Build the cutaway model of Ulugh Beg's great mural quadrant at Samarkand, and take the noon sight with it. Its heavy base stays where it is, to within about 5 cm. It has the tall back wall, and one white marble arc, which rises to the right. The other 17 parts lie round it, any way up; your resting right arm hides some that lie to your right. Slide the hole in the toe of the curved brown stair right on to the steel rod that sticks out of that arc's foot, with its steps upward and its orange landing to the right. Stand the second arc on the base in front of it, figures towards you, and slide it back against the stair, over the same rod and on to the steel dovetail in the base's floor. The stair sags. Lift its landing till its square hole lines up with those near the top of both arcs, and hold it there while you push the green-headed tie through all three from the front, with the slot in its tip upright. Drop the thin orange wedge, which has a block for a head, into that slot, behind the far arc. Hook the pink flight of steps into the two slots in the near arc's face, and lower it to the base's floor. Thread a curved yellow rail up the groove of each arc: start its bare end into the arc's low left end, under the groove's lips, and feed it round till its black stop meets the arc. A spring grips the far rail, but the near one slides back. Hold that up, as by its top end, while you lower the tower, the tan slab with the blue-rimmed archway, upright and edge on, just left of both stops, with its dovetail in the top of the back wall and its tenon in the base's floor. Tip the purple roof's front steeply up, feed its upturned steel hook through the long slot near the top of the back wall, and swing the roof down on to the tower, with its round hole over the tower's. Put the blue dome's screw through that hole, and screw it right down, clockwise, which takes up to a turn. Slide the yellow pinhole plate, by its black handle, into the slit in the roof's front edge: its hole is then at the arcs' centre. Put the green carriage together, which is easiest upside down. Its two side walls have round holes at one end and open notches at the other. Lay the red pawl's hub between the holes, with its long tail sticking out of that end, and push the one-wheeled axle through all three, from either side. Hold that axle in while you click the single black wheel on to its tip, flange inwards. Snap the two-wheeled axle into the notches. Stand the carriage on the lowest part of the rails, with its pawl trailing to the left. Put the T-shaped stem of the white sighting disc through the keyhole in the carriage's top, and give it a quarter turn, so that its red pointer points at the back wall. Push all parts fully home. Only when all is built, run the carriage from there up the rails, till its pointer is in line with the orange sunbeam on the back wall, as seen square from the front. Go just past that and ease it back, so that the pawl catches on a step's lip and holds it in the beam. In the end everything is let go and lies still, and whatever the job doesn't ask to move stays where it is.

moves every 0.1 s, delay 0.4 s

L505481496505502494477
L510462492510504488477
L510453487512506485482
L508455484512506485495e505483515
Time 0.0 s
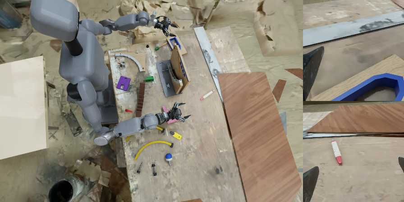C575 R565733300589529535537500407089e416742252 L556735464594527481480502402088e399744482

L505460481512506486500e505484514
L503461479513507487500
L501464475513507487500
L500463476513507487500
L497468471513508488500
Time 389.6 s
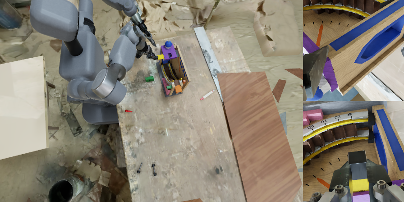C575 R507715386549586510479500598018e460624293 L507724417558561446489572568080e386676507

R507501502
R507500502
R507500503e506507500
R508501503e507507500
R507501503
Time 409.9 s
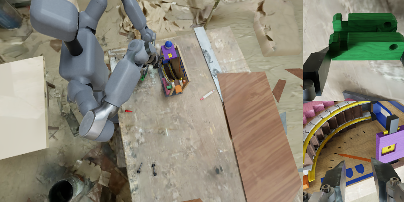C575 R514691361539586532480474595031e447638257 L485755369491572431513569571070e448636466

L496504501496487515490
L495504501496488515490
L494505501496489515490
L494505501496489515490
L494505501496488515490
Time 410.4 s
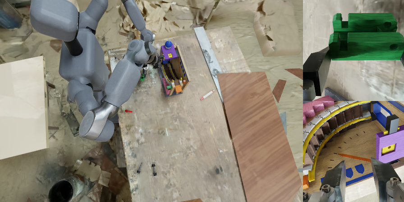C575 R514691361539586532480474595031e447638257 L483756369491564423479574564070e449637465

L493505502496488515490
L492506502496489516490
L493506502496489516490e499515514
L493507503497489515490e496518520
L493504501496489515490
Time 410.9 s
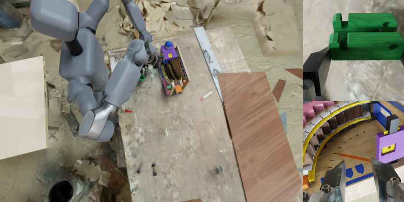C575 R514691361539586532480474595031e447638257 L481757368492555417447569550070e451641466

L492504500496489515490
L491507503496489516490e495517518
L489508504497490516490e491521524
L492506502496489516490
L491505501496489516490
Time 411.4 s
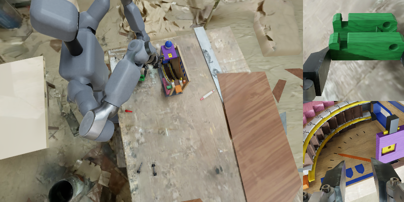C575 R514691361539586532480474595031e447638257 L479759369496547412422553532070e451647471

L489507504497489516490e489518520
L488507504497490515490e484522526
L491504501497491513490
L493503500498494510490
L493504502499495508490e485518519
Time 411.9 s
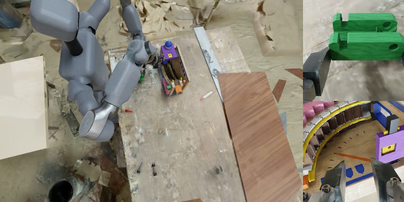C575 R514691361539586532480474595031e447638257 L474763372500542409405529513070e448654478

L493505503499495508490e479522525
L495501500497495508490
L496501499498495507490
L497502501499496505490e485515514
L497501501e486514513
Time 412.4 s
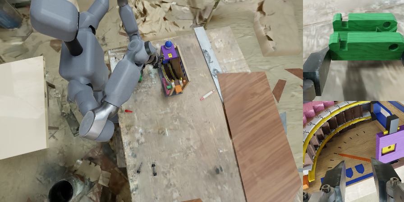C575 R514691361539586532480474595031e447638257 L470766373504540408401511501070e442661487

L501498499
L501498498
hold
hold
L501504500
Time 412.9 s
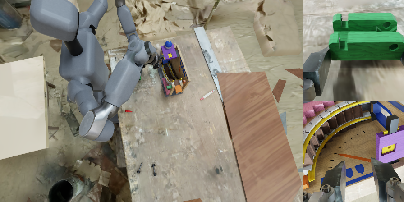C575 R514691361539586532480474595031e447638257 L469766373505538408400503495070e436667492

L500507500
L501508501e495515506
L501504500e491515509
L502504500
L502505500
L502508501
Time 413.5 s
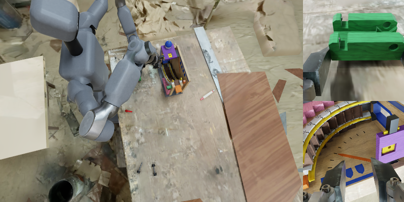C575 R514691361539586532480474595031e447638257 L468769373505538408400503496070e437669492

L502506501e494513505
L501503500e493511506
L502501500
L502501501
L502501501
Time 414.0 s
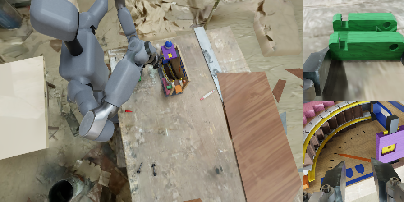C575 R514691361539586532480474595031e447638257 L469771373505538408400503496070e435673494

L501501501
L502501501
L502501501
L501501501
L501501501
L501501501
L501501501
L501501501
L501501501
L501501501
L501501501
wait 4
L501501501501501500514
L501501501501501500514
L501501500501500501512
L498501500500500501505
L497500499
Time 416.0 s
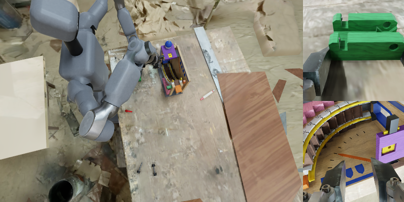C575 R514691361539586532480474595031e447638257 L469771373505538408400504496070e434675495

L497500499
L497500499
L497500499
L497500499
L497500499
L498500499
L498500500
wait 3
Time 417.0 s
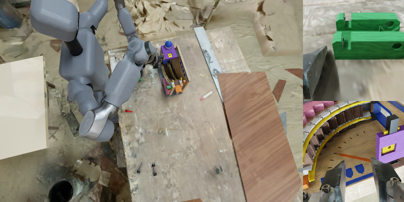C575 R514691361539586532480474595031e447638257 L469772373505538408400503496083e434675495

R492510492497500502525 L499498504
R484519483495501504525 L499496509
R480524478493502504519 L501495511
R487516485495501502506 L502495506e485504508
R487516485496501503500 L502491508e480505511
R484520480496502504500 L502487511
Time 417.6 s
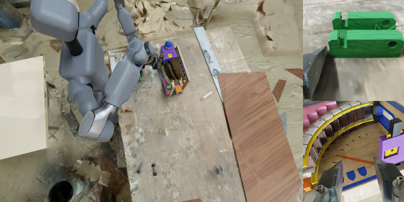C575 R511695358537588529481477595050e446638256 L468772375504539408400502496083e432675496

R481524476495503505500 L502485514
R487516484496502503500e490496496 L502489509
R488515484497502503500e489495495 L503495504
R485519479496502504500 L503499501e495506503
R482523475496503505500 L504500501e495507503
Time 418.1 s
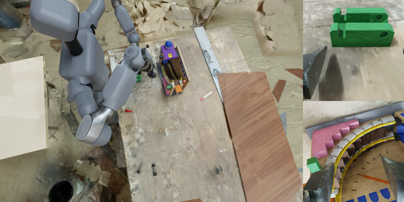C575 R503704348532593520486484598056e443640252 L467768381504539408400503497083e424675500

R488516484497502503500 L504499501
R488516484498502503500 L503498500
R485519480497503504500e487500492 L503498499
R481524475497503506500e485500491 L503497499
R487515484498502504500 L503497499
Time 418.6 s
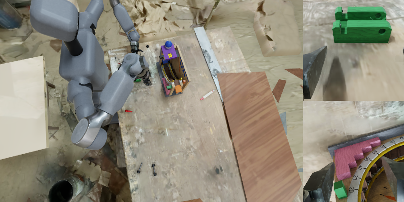C575 R496713339527595513490489599056e439641248 L468768383504539408400502496083e421676502

R487515484498502504500 L503497499
R483519481498503504500 L503497499
R479524477498504505500 L503497499e495505502
R486516485499502504500e488500494 L503497499e494505502
R486516486499502504500e487498496 L502497499
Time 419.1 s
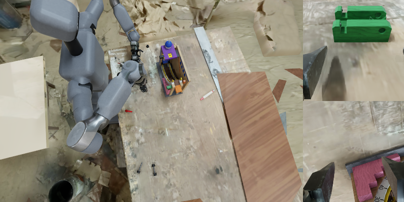C575 R489721331521598508494493600056e434643245 L467769383504539408400502496083e420676502

R483518481498503505500 L502498499
R478523478498504506500 L502498499
R485516485499503504500 L501498499
R484516486500502504500 L501498499
R481518482499503505500e485506492 L501498499
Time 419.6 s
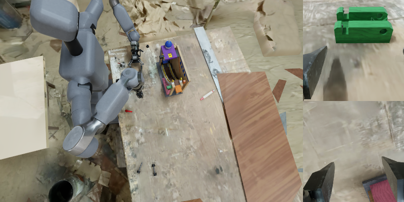C575 R481730321513599505500495600056e429646240 L468768383505539408400503496083e419677502

R477523480499504507500e483507492 L502498499
R485515486499503504500 L502498499
R484515486499503504500 Le496504502
R480517483499503505500 Le496505502
R476520482500504507500e483515491
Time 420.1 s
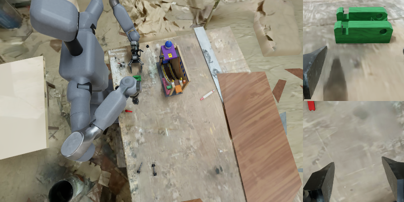C575 R472740313504600502506497600056e423653235 L468768383505539408400503496083e419678502

R483515488500503505500e486503496
R487511488499502503500
R488510489500502503500
R488510491500502503500e489506496
R490508493500502503500e492495500
